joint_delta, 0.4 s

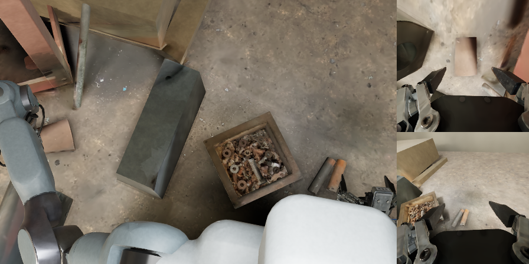R joints -114 72 27 123 13 -13 3, 304 -202 237, 81 14 -57, 15 -99 -2, 101. L joints 63 -53 -55 -62 -122 11 -78, 290 626 94, 1 0 -100, 91 41 1, 101. Camera -2 139 1686, 23 4 -97, 19 -98 0

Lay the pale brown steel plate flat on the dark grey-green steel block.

L500513535527479492529500
